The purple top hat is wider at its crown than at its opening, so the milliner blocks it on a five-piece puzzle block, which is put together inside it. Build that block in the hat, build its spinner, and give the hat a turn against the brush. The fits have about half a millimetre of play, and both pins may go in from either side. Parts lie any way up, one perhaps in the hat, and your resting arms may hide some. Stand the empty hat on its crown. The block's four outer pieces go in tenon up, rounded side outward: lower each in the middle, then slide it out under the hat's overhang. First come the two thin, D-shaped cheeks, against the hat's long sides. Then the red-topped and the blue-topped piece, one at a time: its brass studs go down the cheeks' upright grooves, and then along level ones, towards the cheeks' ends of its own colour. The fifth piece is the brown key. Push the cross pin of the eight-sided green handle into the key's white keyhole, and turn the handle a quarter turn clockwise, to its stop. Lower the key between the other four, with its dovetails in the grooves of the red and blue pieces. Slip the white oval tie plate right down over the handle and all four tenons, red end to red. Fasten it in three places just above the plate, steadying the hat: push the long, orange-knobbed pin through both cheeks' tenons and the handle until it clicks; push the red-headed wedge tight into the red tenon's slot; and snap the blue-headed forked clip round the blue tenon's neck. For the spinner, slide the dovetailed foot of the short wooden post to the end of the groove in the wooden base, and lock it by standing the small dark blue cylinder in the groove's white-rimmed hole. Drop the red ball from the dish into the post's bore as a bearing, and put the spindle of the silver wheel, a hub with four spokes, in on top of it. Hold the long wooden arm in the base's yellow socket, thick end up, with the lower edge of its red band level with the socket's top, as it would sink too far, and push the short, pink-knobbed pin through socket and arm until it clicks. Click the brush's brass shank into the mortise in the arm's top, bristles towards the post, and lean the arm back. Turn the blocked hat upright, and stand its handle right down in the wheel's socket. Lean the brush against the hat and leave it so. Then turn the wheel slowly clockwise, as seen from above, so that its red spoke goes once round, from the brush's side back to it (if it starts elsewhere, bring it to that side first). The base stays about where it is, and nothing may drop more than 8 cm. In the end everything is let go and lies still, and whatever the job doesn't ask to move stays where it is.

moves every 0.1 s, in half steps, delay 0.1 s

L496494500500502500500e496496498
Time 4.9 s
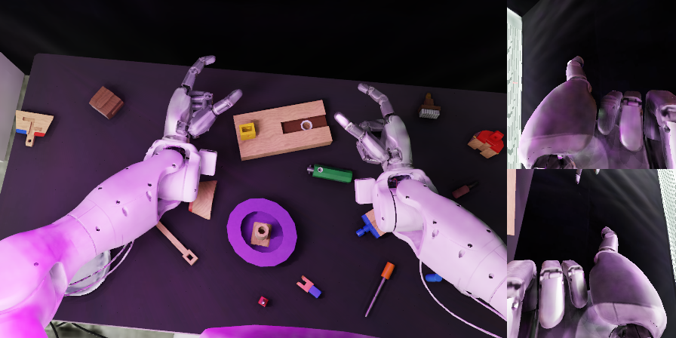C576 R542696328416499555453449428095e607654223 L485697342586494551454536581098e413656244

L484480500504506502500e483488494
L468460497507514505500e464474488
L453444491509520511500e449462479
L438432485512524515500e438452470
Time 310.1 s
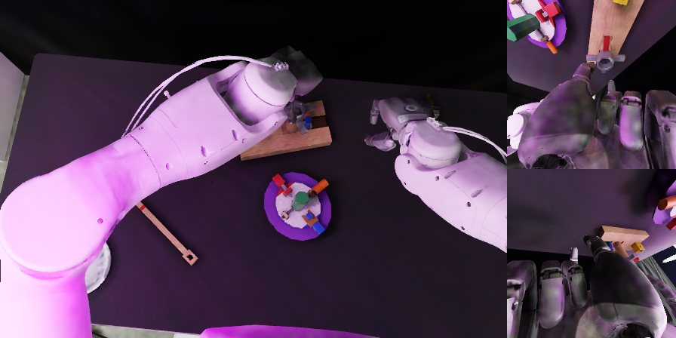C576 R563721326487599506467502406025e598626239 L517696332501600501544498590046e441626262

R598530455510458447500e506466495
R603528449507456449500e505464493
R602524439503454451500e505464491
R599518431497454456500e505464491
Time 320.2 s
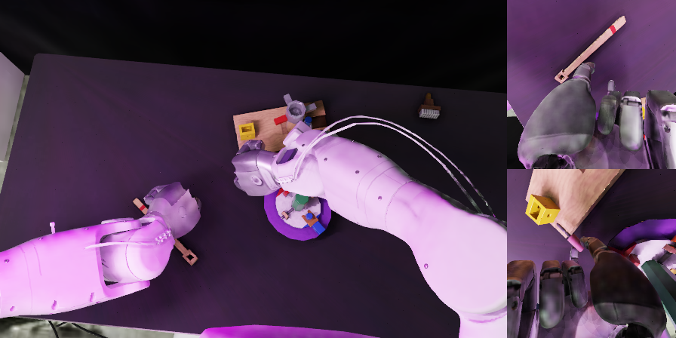C576 R499726308496586550600500509013e564627251 L455723282467591525564502577047e393623235

L521546381501522494500e500514498
L511520438498510496500e500506498
L503504488
hold
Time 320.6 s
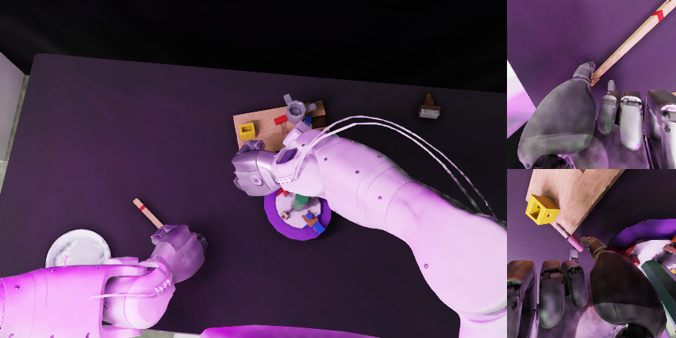C576 R499726308496586550600500509013e564627251 L458729266472592528572500570047e393625235

hold
hold
L496504502502500498478
L496508504502500498478
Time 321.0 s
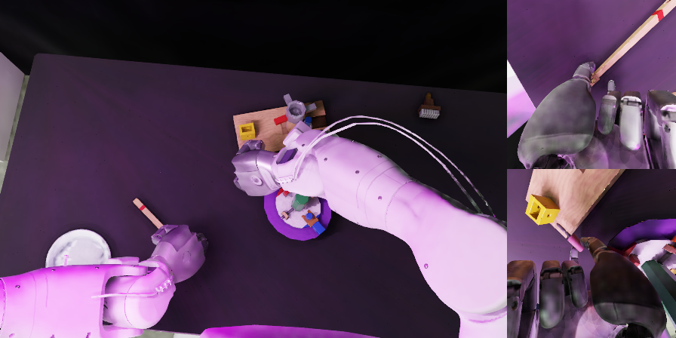C576 R499726308496586550600500509013e564627251 L458730266472592529572500570041e393625235

L496508502500500500491
L496508504
L496514504
L498518502e500514498
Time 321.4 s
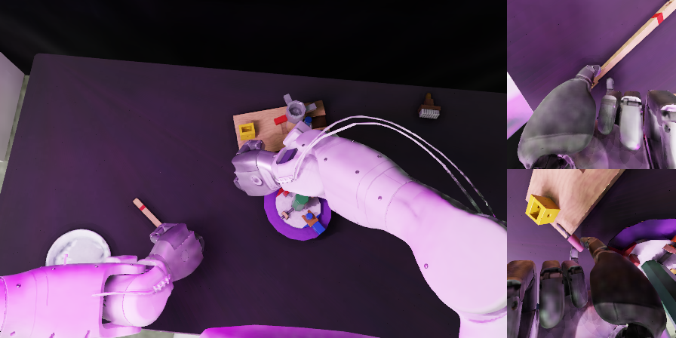C576 R499726308496586550600500509013e564627251 L457732267473592529572499570025e393626235

L498514500e498514496
L496512498
L500508500
L500504502
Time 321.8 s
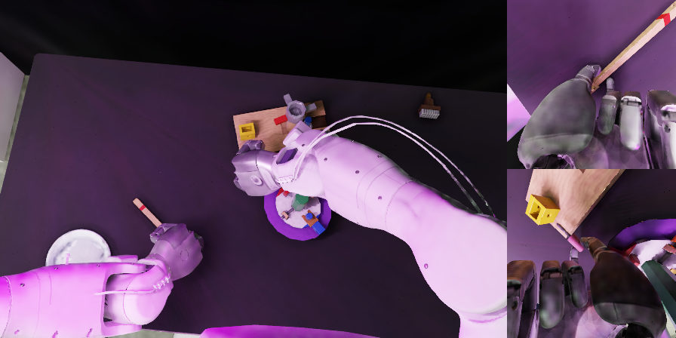C576 R499726308496586550600500509013e564627251 L456734267472592529572499570025e393628235

L500506502500500498489
L502508500500500498489
L502504498500500500482
L500502500500500500487
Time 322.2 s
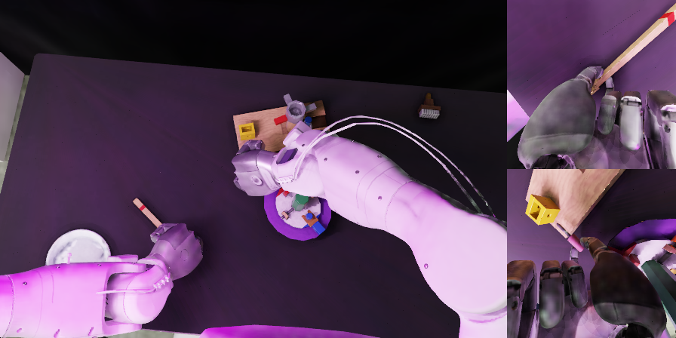C576 R499726308496586550600500509013e564627251 L456736268473592529571499570009e394629236

L500500500500500500494
L500500500500500500494
L500500500500500500494
L500492500
L500484500
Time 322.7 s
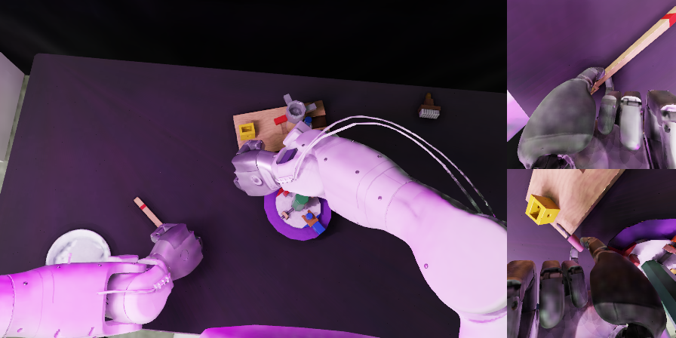C576 R499726308496586550600500509013e564627251 L456735268473592529571499570009e394628235

L500478500
L500474500
L500472500
L500470500
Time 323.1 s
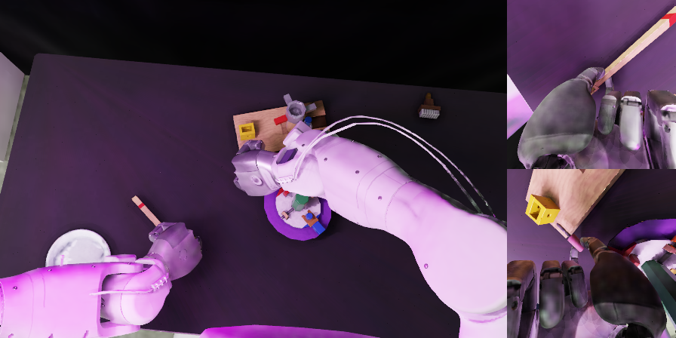C576 R499726308496586550600500509013e564627251 L457731268473592529571499570009e392626233

L500470500
L498480502
L498492502
hold
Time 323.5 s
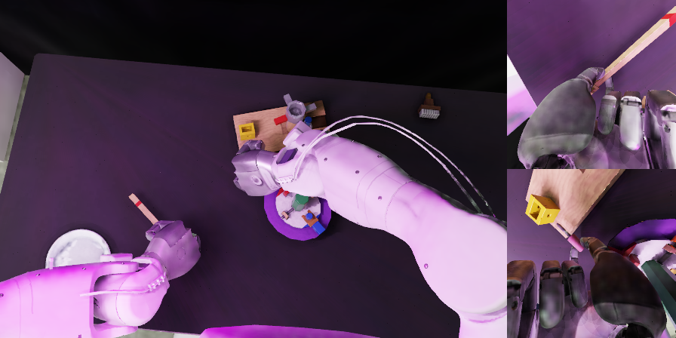C576 R499726308496586550600500509013e564627251 L456726268473592529571499570009e389624229

hold
hold
L508494503500500496494e500500500
L530478513497498488494e500500498
L557456524491494477494e498500498
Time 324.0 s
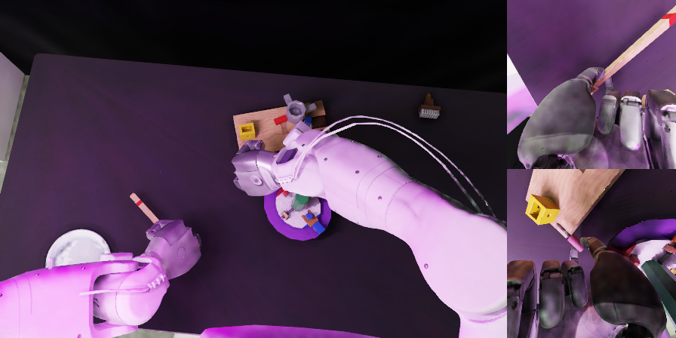C576 R499726308496586550600500509013e564627251 L458724268475593528571498570009e389624229

L582430531488494467494e498500496
L599402538487496457494e497498494
L606378535489500451494e495496492
L608356529490504449494e495496492
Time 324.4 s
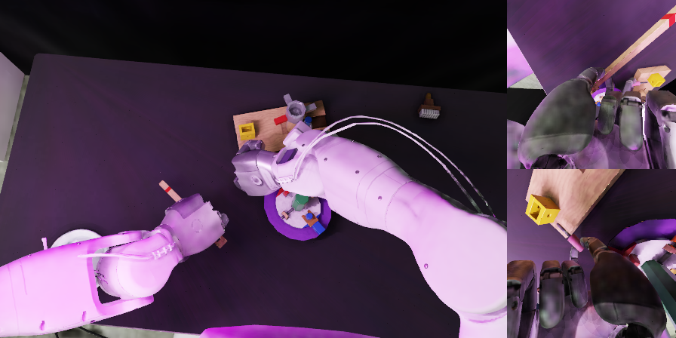C576 R499726308496586550600500509013e564627251 L476707275501598519566485573009e389624228

L601344519492508449494e495496492
L585342509495512450494e495496492
L566358499497512458494e495496492
L548386495499510468494e497498494
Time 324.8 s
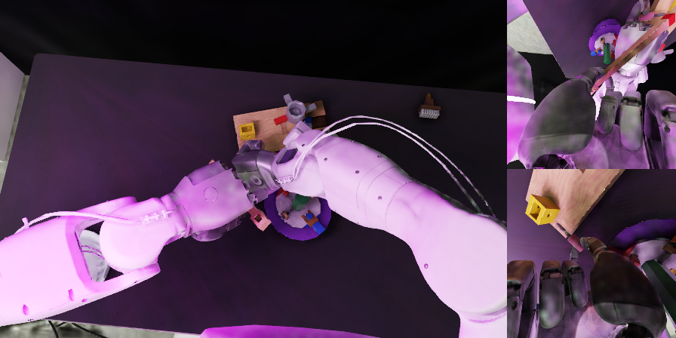C576 R499726308496586550600500509013e564627251 L496675278537592512562466571009e388623227

L526432495500506480494e498498496
L508476497501502492494e500500498
L502494500
hold
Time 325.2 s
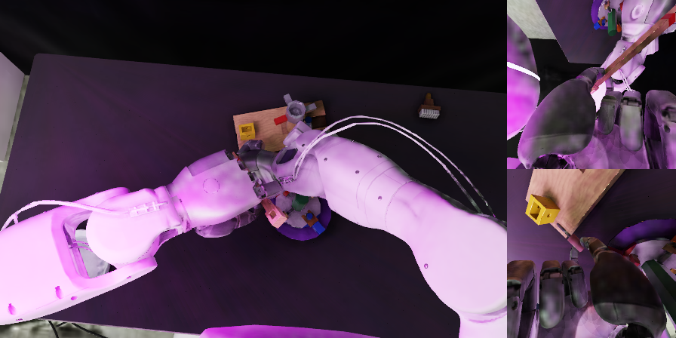C576 R499726308496586550600500509013e564627251 L501663278549587510560458568009e387623226

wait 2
L503498506498498498494e502502504
L508488521497492492494e505508511
L517478542495486487494e512516519
L523468562490478479494e517526528
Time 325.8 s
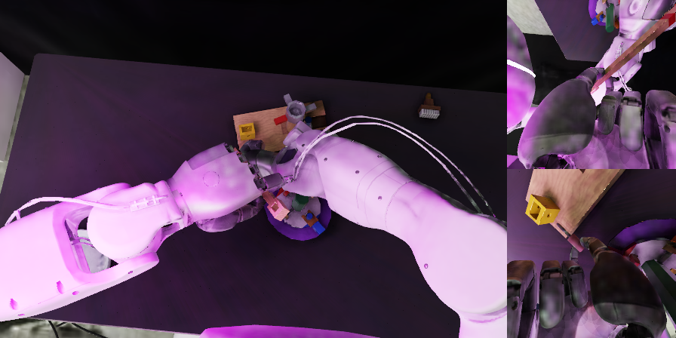C576 R499726308496586550600500509013e564627251 L502661281552585511555457571009e388624228

L522462574487472471494e519534530
L517460583482468466494e523544528
L509462587478466464494e525550525
L499468587476466464494e524554521
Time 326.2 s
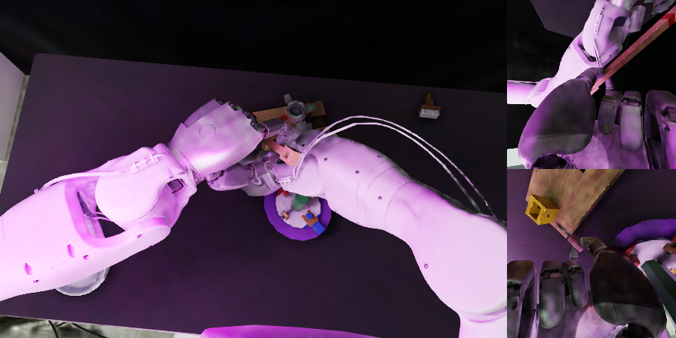C576 R499726308496586550600500509013e564627251 L506652300569571516524458587009e393633234

L491476581474466465494e524554514
L483488570474470469494e519548508
L482496552479476476494e514538502
L487500532488486485494e508524501
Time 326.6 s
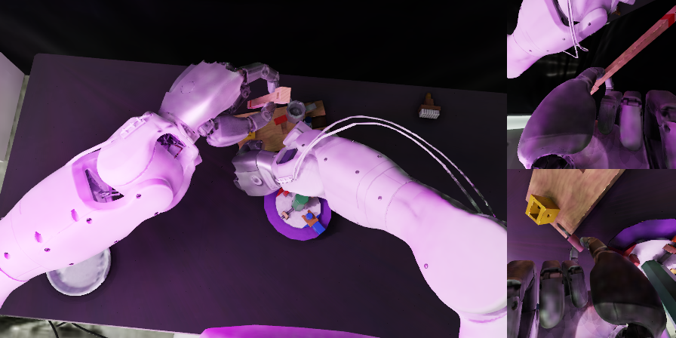C576 R499726308496586550600500509013e564627251 L504648314578558520497470595009e397642236

L495502513495496494494e504510500
hold
hold
hold
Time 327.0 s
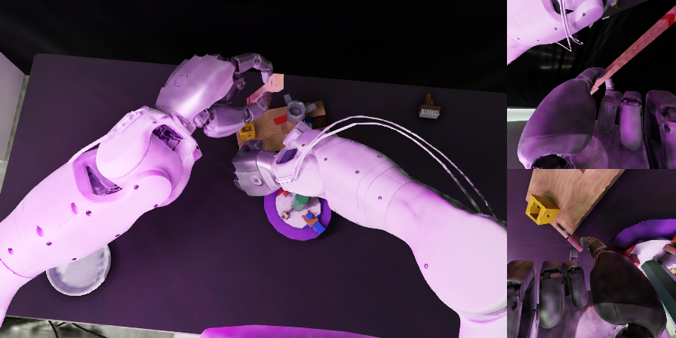C576 R499726308496586550600500509013e564627251 L503648316580556521493474596009e398645236

hold
L500504502500500496494e502506498
L501514508497502490494e506520497
L500530516492504481495e511538495
L495546525487506473495e517556488
L483560528486504467495e522568480
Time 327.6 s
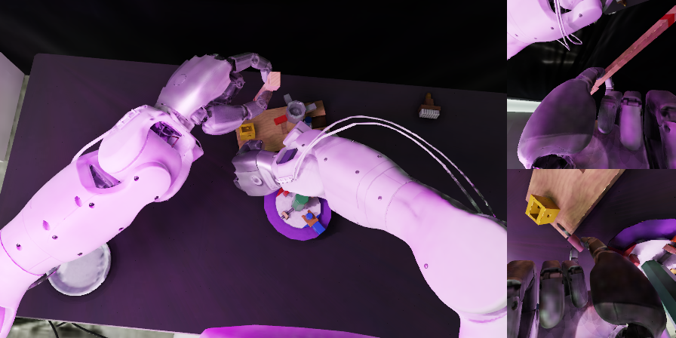C576 R499726308496586550600500509013e564627251 L502654320588545516492480598009e400652234

L469576528486500463495e523574469
L452590525486494461495e524576459
L438600519486490461495e523572451
L431604510486486465495e522564447
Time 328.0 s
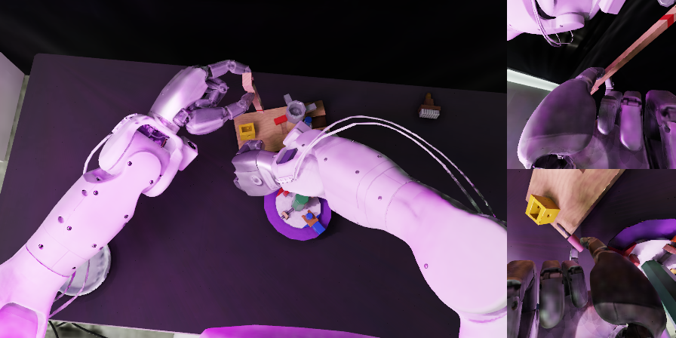C576 R499726308496586550600500509013e564627251 L494669325596524515487491599009e404665228

L432596501489484473495e519552450
L443578496492488481495e516538458
L463548496495492489495e509522475
L486518498e503508490
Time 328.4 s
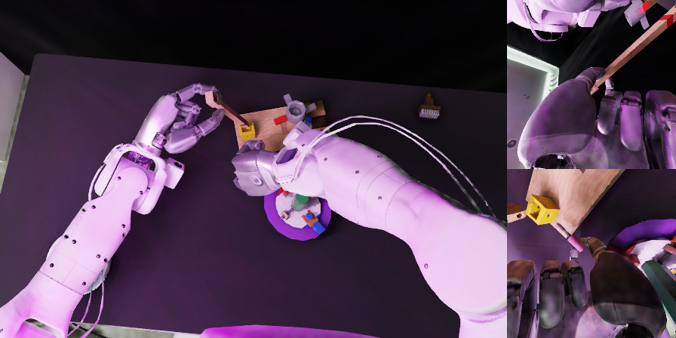C576 R499726308496586550600500509013e564627251 L481687325597508523477501597009e408675219

hold
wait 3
L502502500
L502506500498498500495
L502508500498496500495
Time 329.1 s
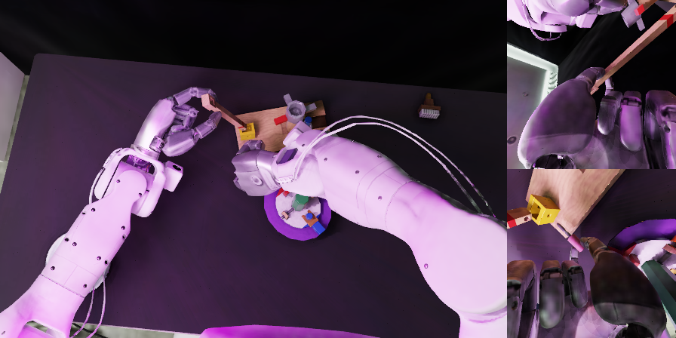C576 R499726308496586550600500509013e564627251 L480689325597507525475502597009e408676218

L502508502498496500495
L502506502
L502506500
L502506500
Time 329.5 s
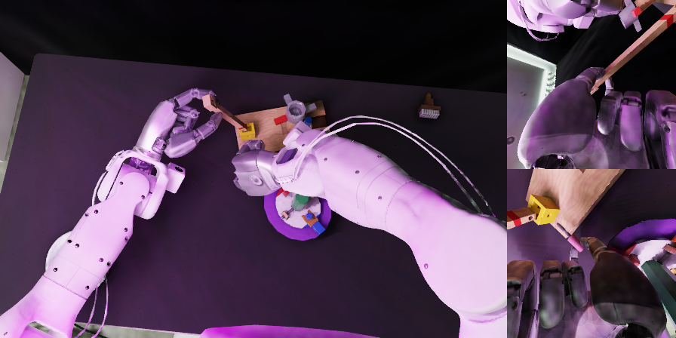C576 R499726308496586550600500509013e564627251 L481690325596507526473503596009e409677218

L502506500
L502506502
L502506502
L504504500
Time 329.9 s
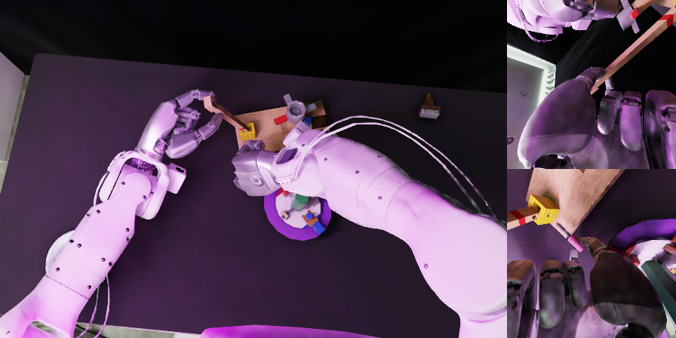C576 R499726308496586550600500509013e564627251 L481691325596507527473503596009e409677218

hold
hold
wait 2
L502504500
L502506502
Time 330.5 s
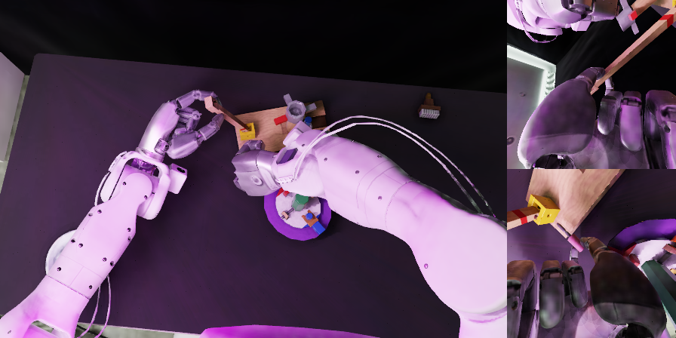C576 R499726308496586550600500509013e564627251 L481692325596507526473503596009e410677218

L502508502
L502506500
L502506500
L502506500
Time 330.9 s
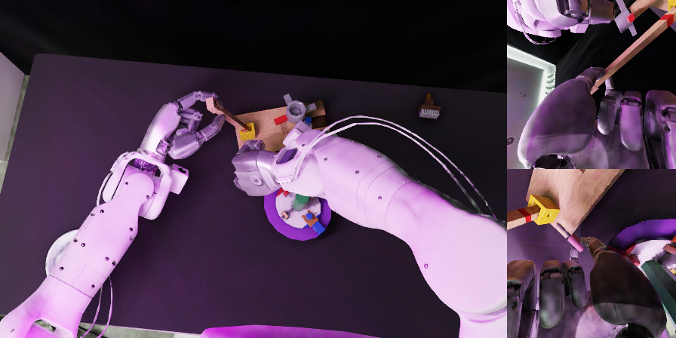C576 R499726308496586550600500509013e564627251 L482693325596507526473503596009e411678218

L502506500
L502506502
L504506502
L504506500
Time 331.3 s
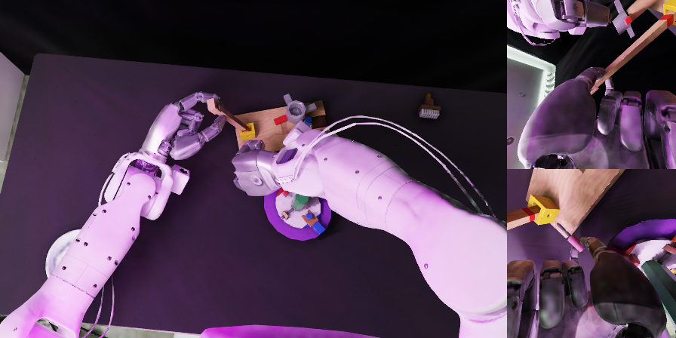C576 R499726308496586550600500509013e564627251 L482695325596507526473503596009e411678218

L502506500
L502506500
hold
hold
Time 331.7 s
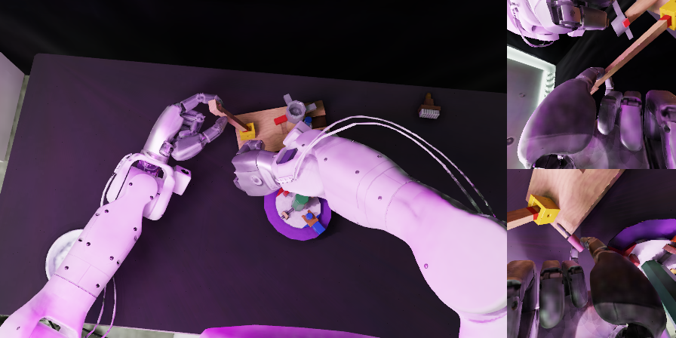C576 R499726308496586550600500509013e564627251 L483696325596507526473503596009e412679218

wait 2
R500500504
R499500510500498500490
R497500510
R497500508498498500490
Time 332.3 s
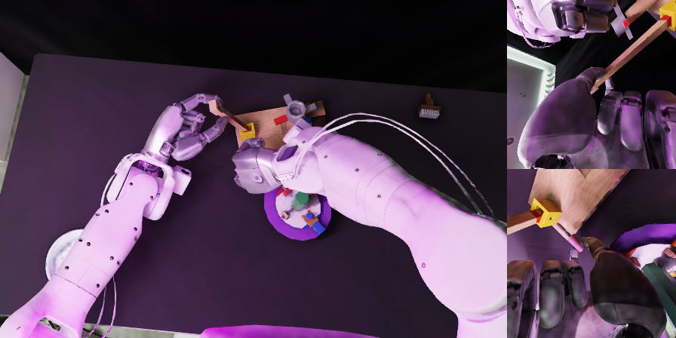C576 R499726310496586550600500509013e563628252 L483696325596507526473503596009e412679219

R497500508
R497500510500498500490
R497500506
R498500504
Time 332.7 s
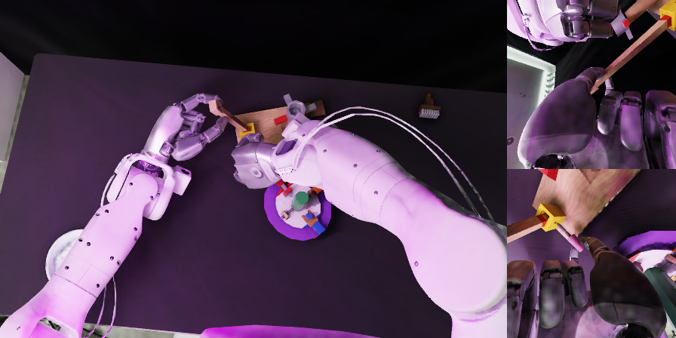C576 R498726312495587550599499511013e562629252 L483696325596507526473503596009e412679219

R498500504
R497500506
R497500506
hold
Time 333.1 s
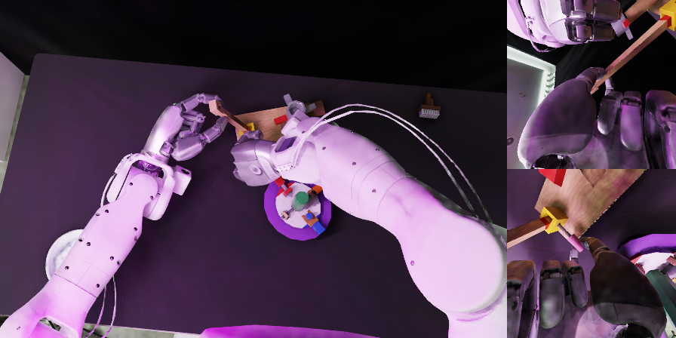C576 R498726313495587550599499511013e561630252 L483696325596507526473503596009e412679219

R498502502
R498500504
hold
R498500504
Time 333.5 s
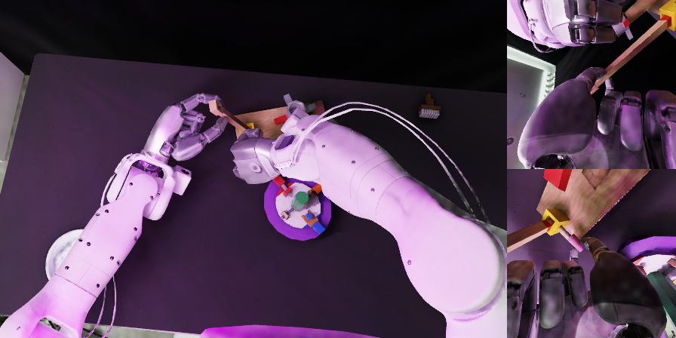C576 R498726314495587550599499511013e560631252 L483696325596507526473503596009e412679219

R497502506
R498500502
R498500502
R499500506
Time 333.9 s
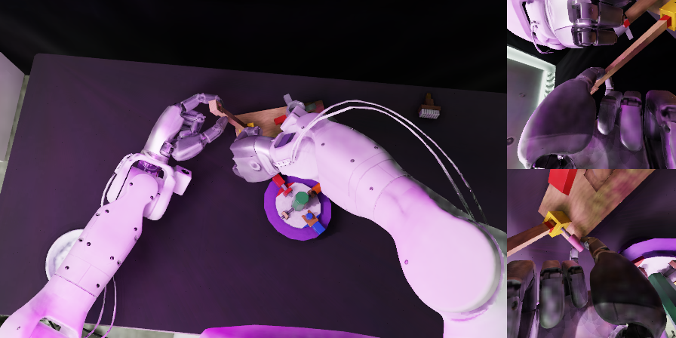C576 R498726315495587550599499511013e560631252 L483696325596507526473503596009e412679219

R498500504
R498500504
R497500506
R498500504
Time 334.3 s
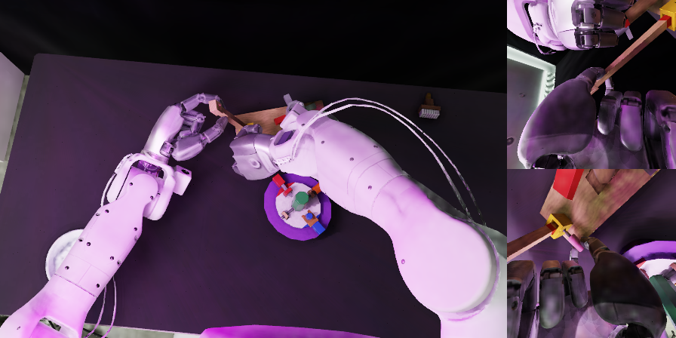C576 R498726316495587550599499511013e559632252 L483696325596507526473503596009e412679219

hold
hold
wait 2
R498500500
R498500502502502498490
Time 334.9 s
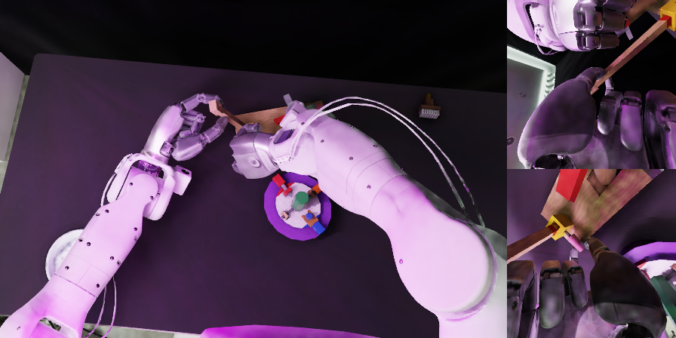C576 R498726317495587550599500511013e558632251 L483696325596507526473503596009e412679219

R498500504
R499498506
R496500504
R496502502
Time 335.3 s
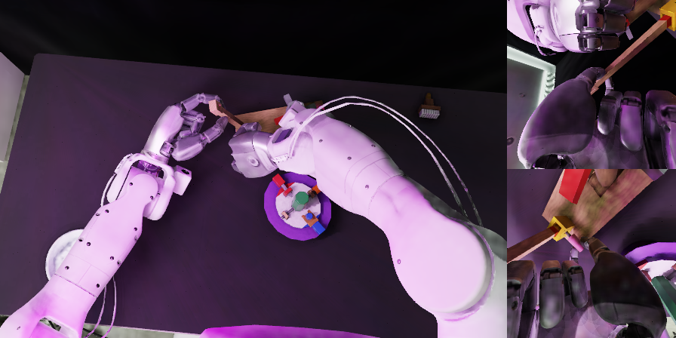C576 R497726318496586550599498510013e558633251 L483696325596507526473503596009e412679219

R498502502
R500502502
hold
R502500502
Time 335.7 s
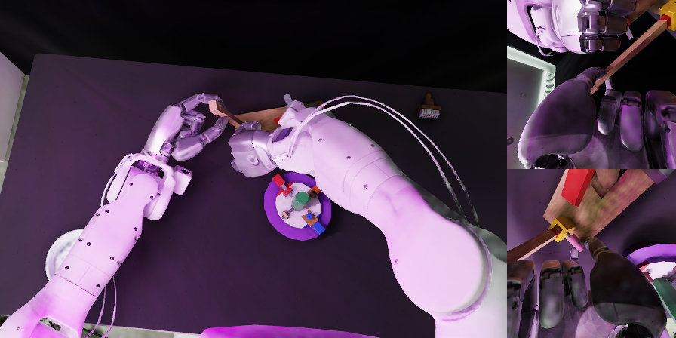C576 R497726318496586551599499510013e557633251 L483696325596507526473503596009e412679219

R500498502
hold
R498498504
R499500506
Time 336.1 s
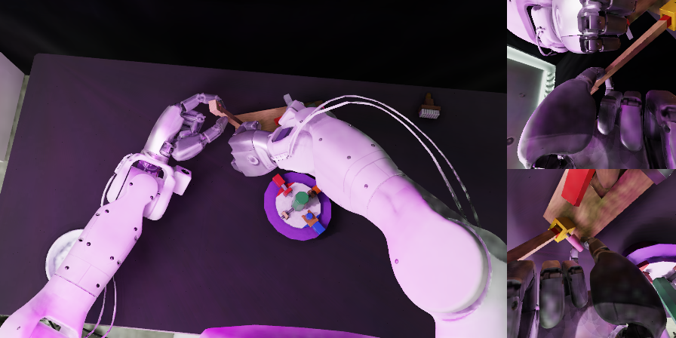C576 R497726318496586550599499510013e557633251 L483696325596507526473503596009e412679219

R497500508
R497500508
hold
hold
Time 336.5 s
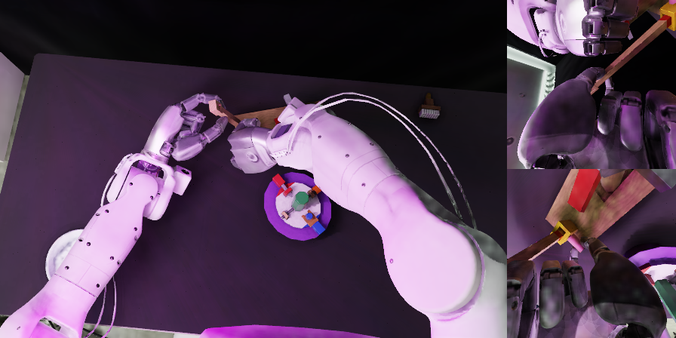C576 R497726320496586550599498510013e556635251 L483696325596507526473503596009e412679219

hold
hold
R498500502
R499500506
R499500506502502500490
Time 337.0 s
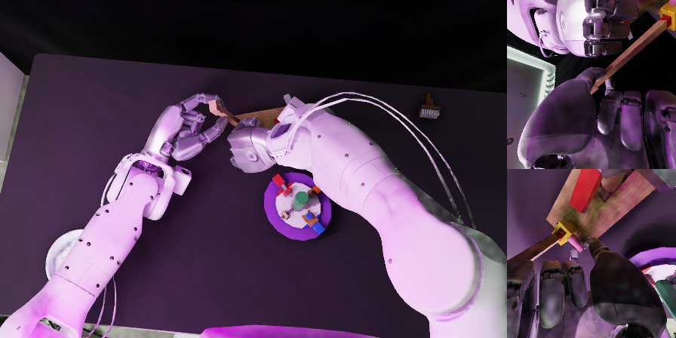C576 R497726320496586550599498510013e556635251 L483696325596507526473503596009e412679219

R499500506
R498500504
hold
hold
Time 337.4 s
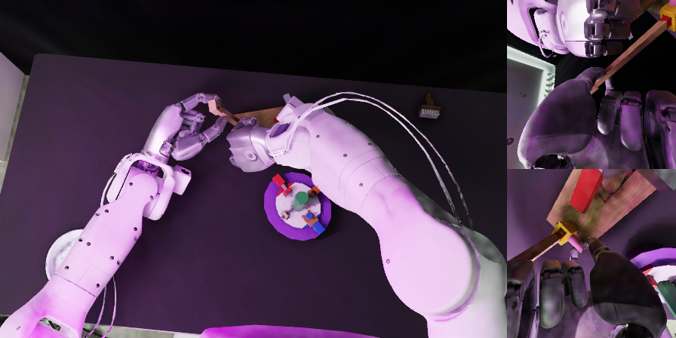C576 R497726320497586551600498510013e555635251 L483696326596507527473503596009e412679219

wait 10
R500500504500502500517
R500500504500502500517
R500500502500500500512
hold
hold
